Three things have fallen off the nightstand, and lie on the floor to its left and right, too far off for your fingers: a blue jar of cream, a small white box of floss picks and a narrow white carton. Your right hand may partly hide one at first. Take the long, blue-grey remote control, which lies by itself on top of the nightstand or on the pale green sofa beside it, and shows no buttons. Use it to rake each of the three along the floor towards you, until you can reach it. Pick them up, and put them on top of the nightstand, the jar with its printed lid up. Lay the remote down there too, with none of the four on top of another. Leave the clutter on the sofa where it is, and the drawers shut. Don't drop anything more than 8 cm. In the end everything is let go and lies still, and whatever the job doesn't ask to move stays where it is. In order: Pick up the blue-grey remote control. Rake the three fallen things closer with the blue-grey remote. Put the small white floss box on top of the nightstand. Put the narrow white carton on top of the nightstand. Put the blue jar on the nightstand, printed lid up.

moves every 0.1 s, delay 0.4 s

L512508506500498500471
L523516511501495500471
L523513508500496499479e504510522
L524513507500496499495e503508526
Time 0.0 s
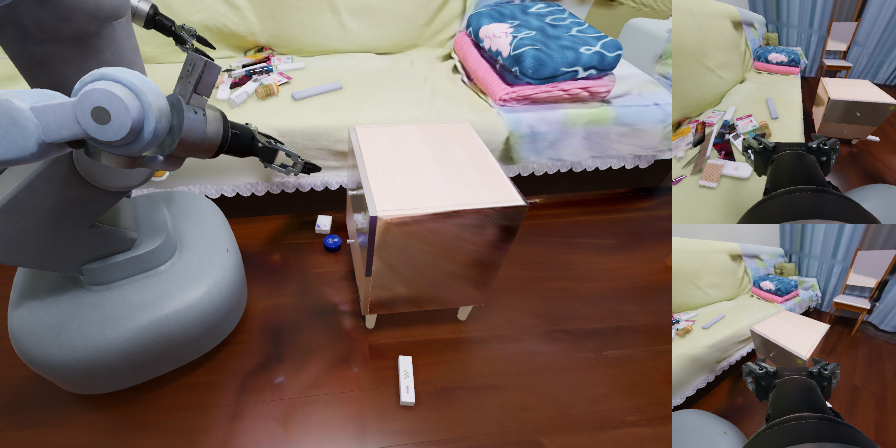C542 R489584392561556556567501426104e355548335 L415590537578559518522500402103e291549463

L525519510501496501500
L530519509500496500500
L531517511500495500500e520521522
L531517512500494500500e520519524
L531518511501495500500
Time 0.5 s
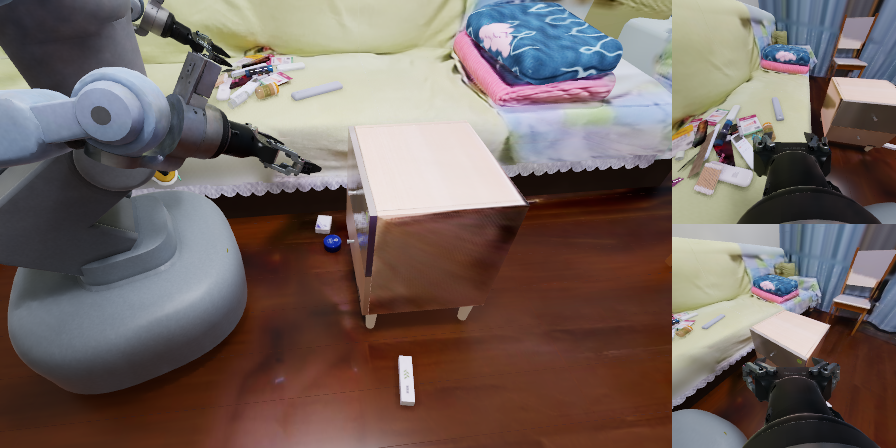C542 R489584392561556556567501426104e355548335 L425596543576560525530502405075e295554471

L531519510501495500500
L531519510500495500500e527520516
L529517510500495500500e523515519
L519511507501497500500
L516509504500498500500
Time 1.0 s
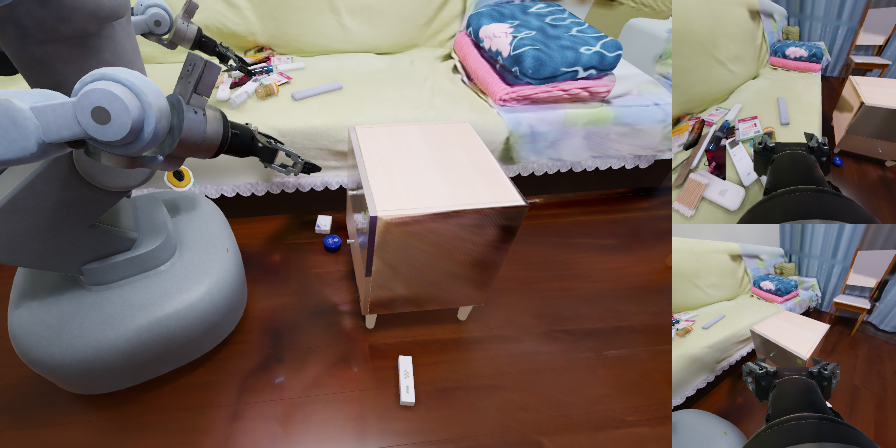C542 R489584392561556556567501426104e355548335 L439606549573560534540504408075e306566480

L515509505500497500500e512506514
L515508505500497500500e510503517
L512508504
L510506503501499500500
L508504503
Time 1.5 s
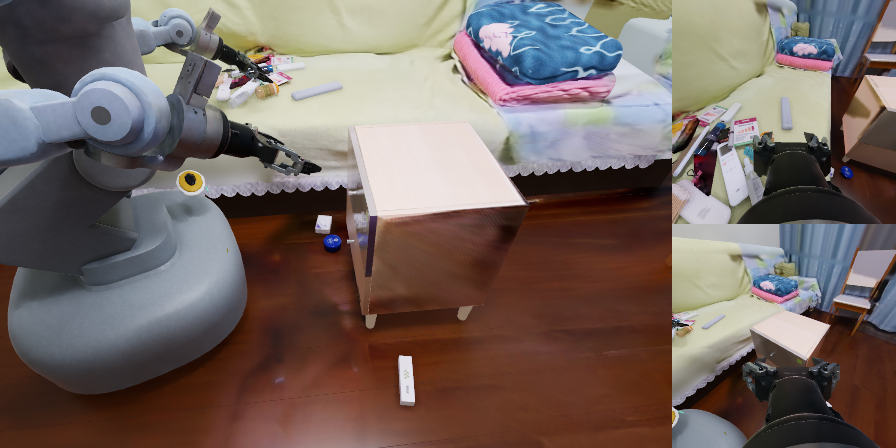C542 R489584392561556556567501426104e355548335 L450612554570560540547505412075e316572485

L507504501500499500500e502498515
L506503503e500497519
L506503502
L506503501500499500500
L505503502
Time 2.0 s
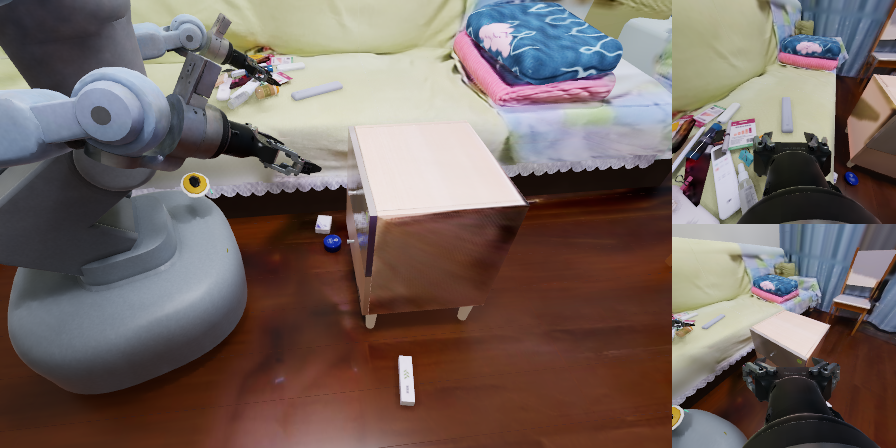C542 R489584392561556556567501426104e355548335 L454615555568559542549505413075e320574489

L504502501e500497512
Le498496513
hold
hold
hold
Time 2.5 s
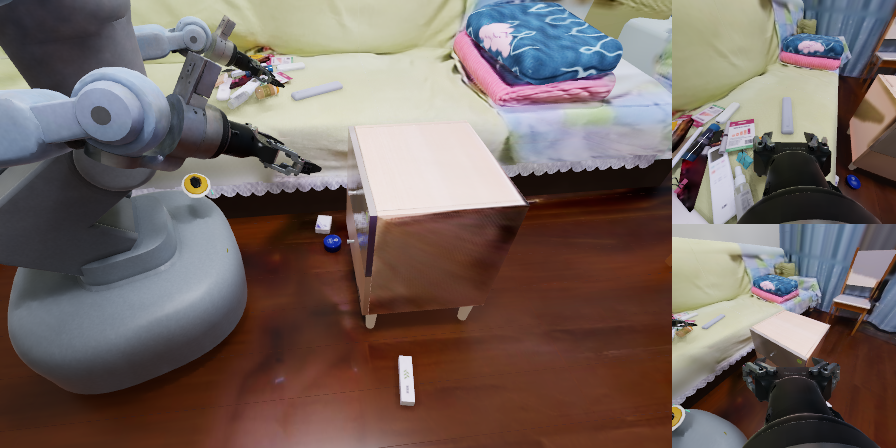C542 R489584392561556556567501426104e355548335 L457617556568560543550505414075e321574494

hold
L509509505500500500485
L518519510500500500485
L521524513501500500489
L520524513e519502520
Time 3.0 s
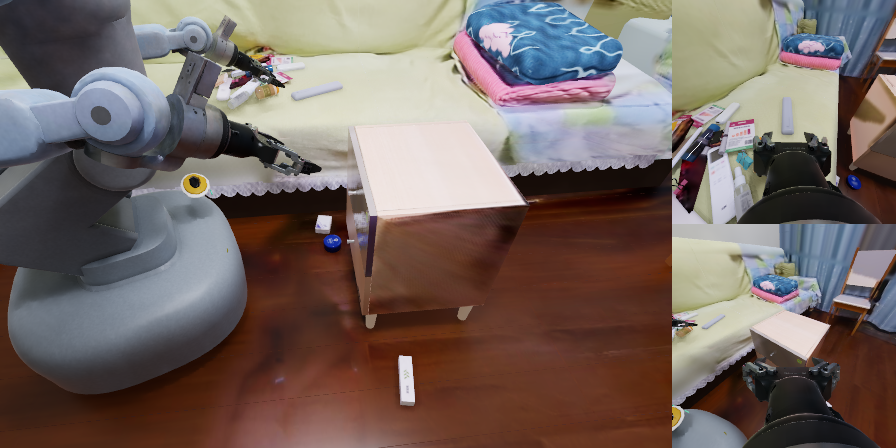C542 R489584392561556556567501426104e355548335 L457617557568560544550506414075e321573497

L515520509e513499520
L510513508
L508510505
L507509505
L507509504e506498512
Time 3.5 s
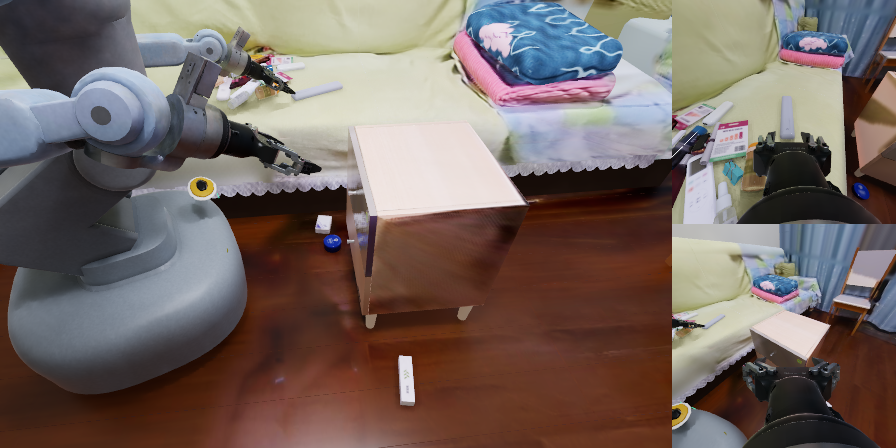C542 R489584392561556556567501426104e355548335 L465626562568559544551506414060e328575502

L508509504e506497514
L504505504501500500460
L501502501500500500460
L499501500500500500460
L499501500500500500460
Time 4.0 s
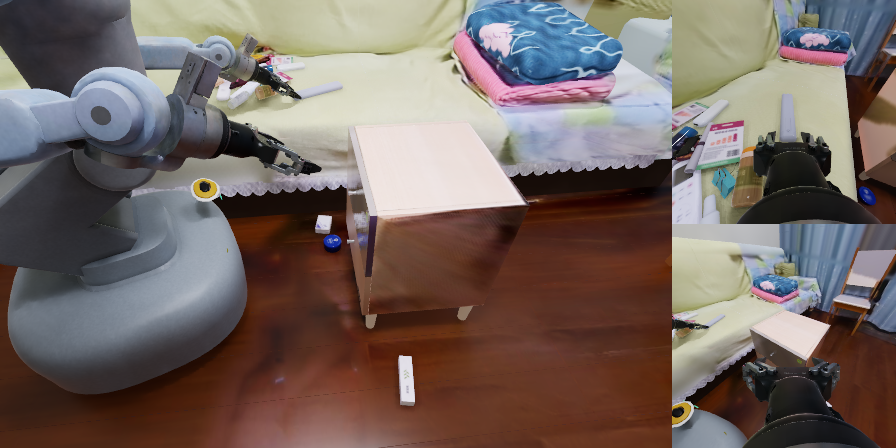C542 R489584392561556556567501426104e355548335 L470631564568559544551506414060e332575506

L499501500500500501460
L499501500500500501460
L499491500
L499481500
L501468501
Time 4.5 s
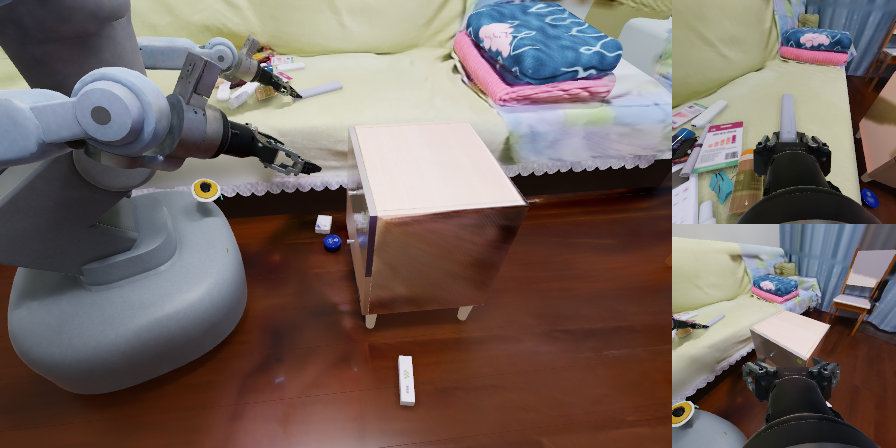C542 R489584392561556556567501426104e355548335 L471631565568558544551506414040e333575508

L502461502e494492514
L502472502e495493513
L502488501
L502497498
L501498499
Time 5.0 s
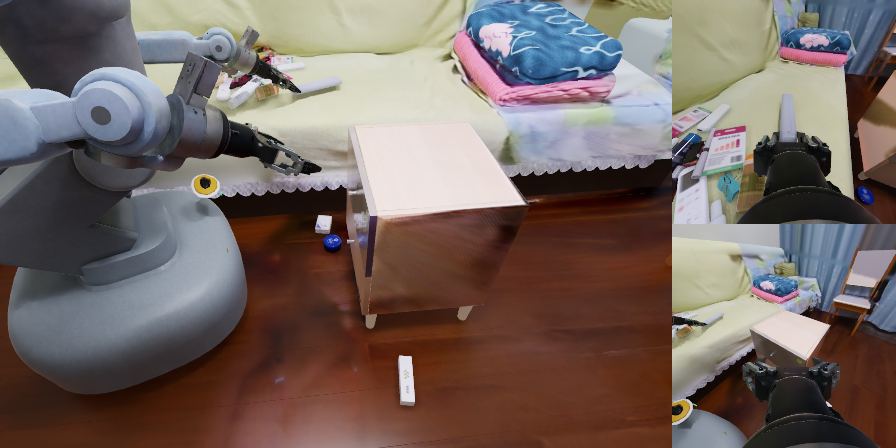C542 R489584392561556556567501426104e355548335 L470624565567560544551506414040e332574509

L501498499
L501498500
L501498500
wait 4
L498498485500503500490
L496497470500506501490
L495499468500507502490
L495499468500507502490e487487515
L494499465501507503490e487485518
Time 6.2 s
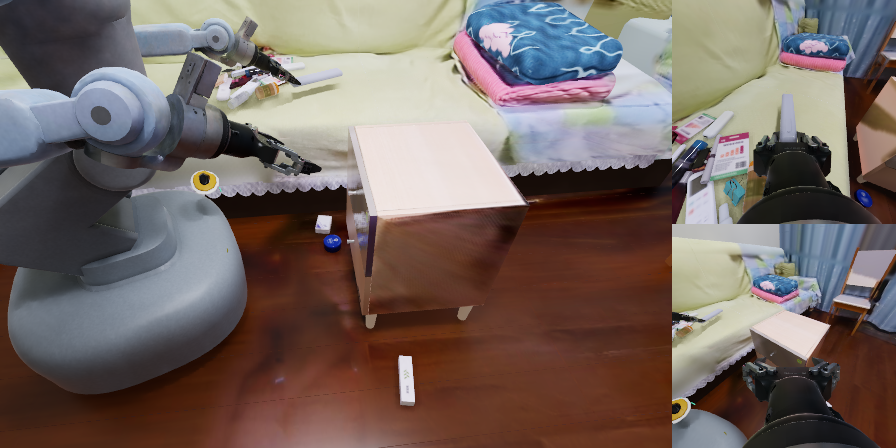C542 R489584392561556556567501426104e355548335 L470619564568559544550507414040e331572512

L494500461501508503490
L496501471499506502490
L494502473500505503490
L493502468500506503490e495488516
L493503460500507503490e496485520
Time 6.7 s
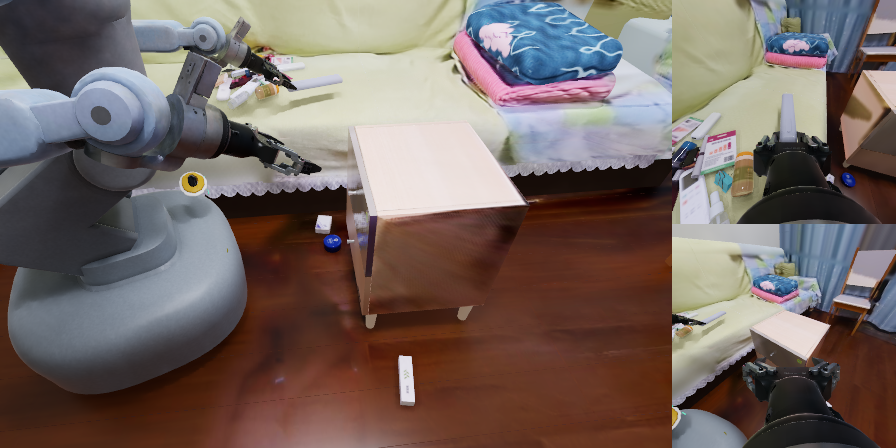C542 R489584392561556556567501426104e355548335 L468617548571561537540509409040e325568516

L496501475501505503490
L498502472500505503490
L495504470500506504490e503493512
L494506461499507504490e504492515
L497502476501505502490
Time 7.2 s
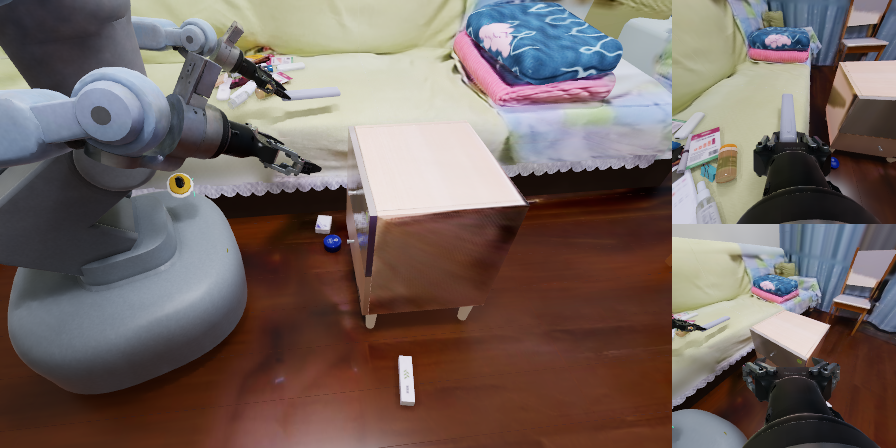C542 R489584392561556556567501426104e355548335 L465618533571564530530510405040e323563521

L496507475500504504490
L493513473500504506490e511501506
L494515465499504506490e514502508
L496510478500503505490
L496516481499502506490
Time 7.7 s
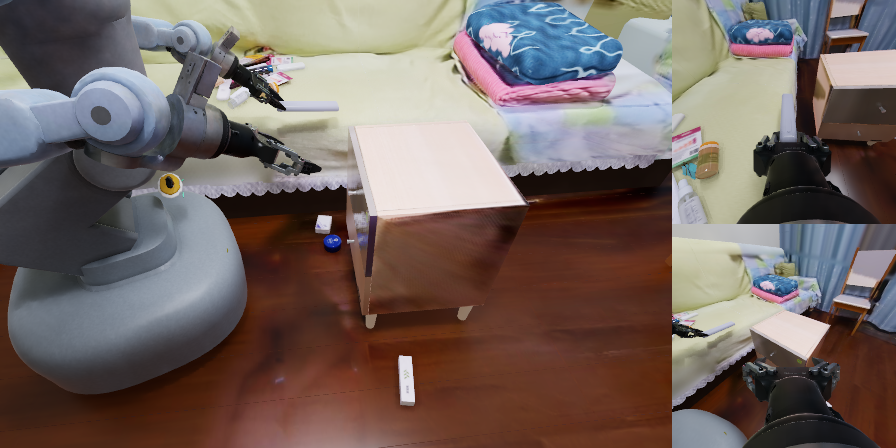C542 R489584392561556556567501426104e355548335 L463621519569569523521512403040e325562524

L493524483499501508490e517504505
L490532480499501510490e523501512
L495520490501501506490
L495522492500501506490
L491530492499499509490e519503505
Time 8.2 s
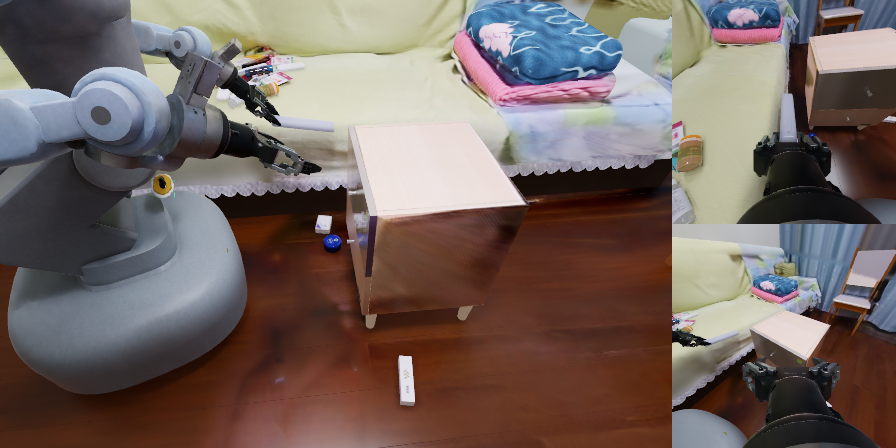C542 R489584392561556556567501426104e355548335 L460628506561576519515512402040e330564525

L489536492500499510490
L495524495501500506490
L492526495500499507490e516501505
L490531497500499509490e520502505
L490535499500499510490
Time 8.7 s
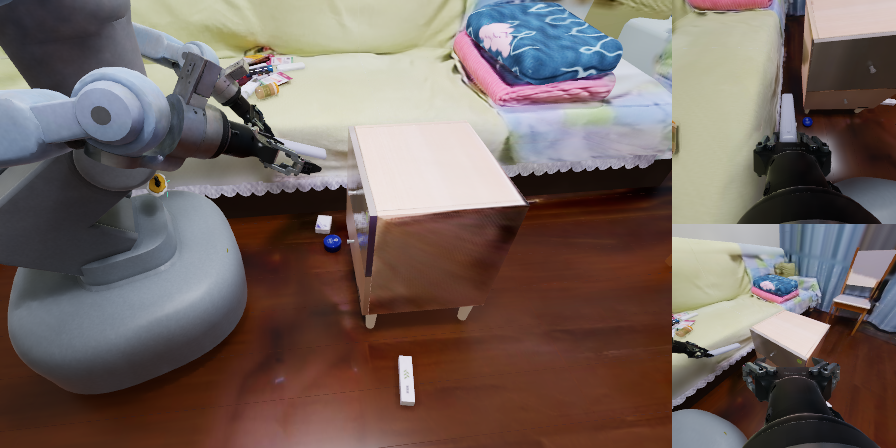C542 R489584392561556556567501426104e355548335 L455642500550585518514513402040e339565528

L493525499500499507490
L492526500500499507490e516501503
L490532500500498508490e521501503
L490534502501498509490
L492525501500499507490
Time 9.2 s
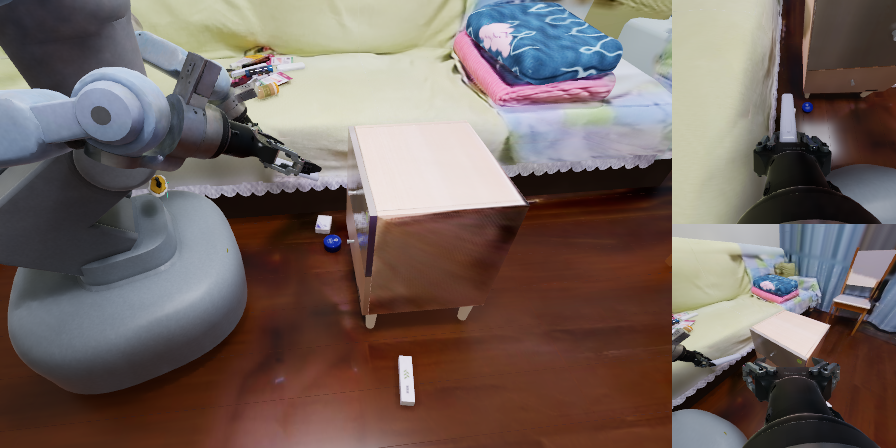C542 R489584392561556556567501426104e355548335 L451656497537591518513514402040e347568528

L494521502500499505490
L494520502500499505490e519497506
L493519500500499505490e522495509
L497514506502500504490
L496513504501500504490
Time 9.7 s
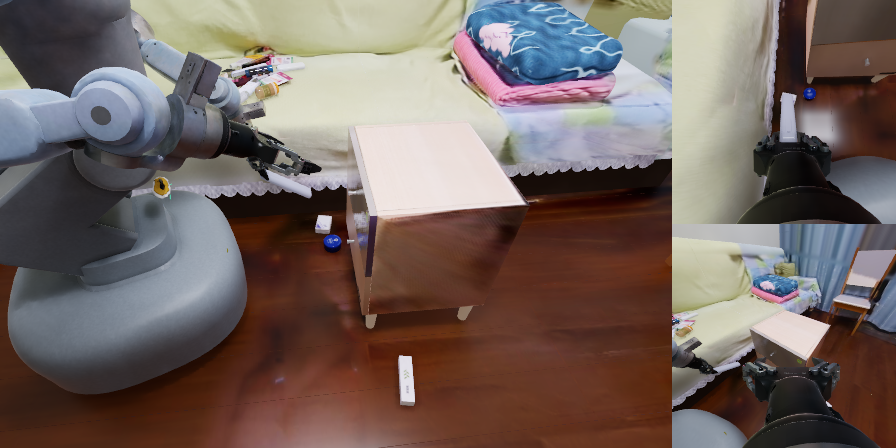C542 R489584392561556556567501426104e355548335 L447669496525595518514515402040e355570527

L496511501
L497508501500499502490e516492510
L497507501e520490512
L501505506502501502490
L497507504
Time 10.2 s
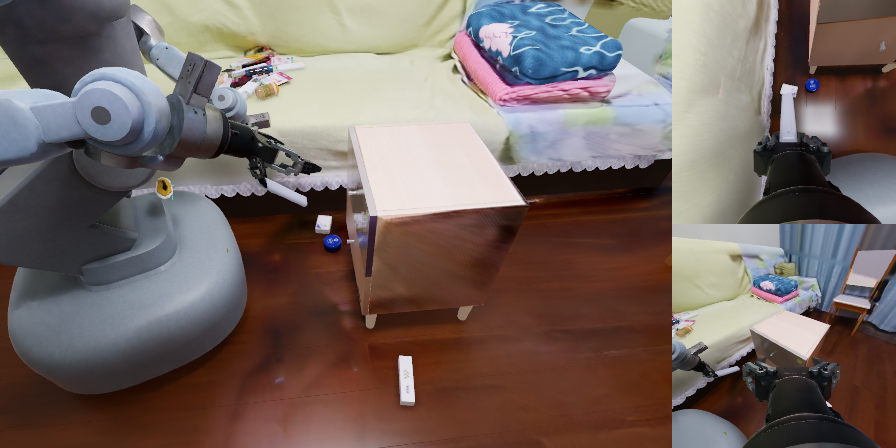C542 R489584392561556556567501426104e355548335 L445677496518597518514516402040e362569528

L498507501e514494506
L498505501500500501490e516491509
L500502505
L500501505
L498502503
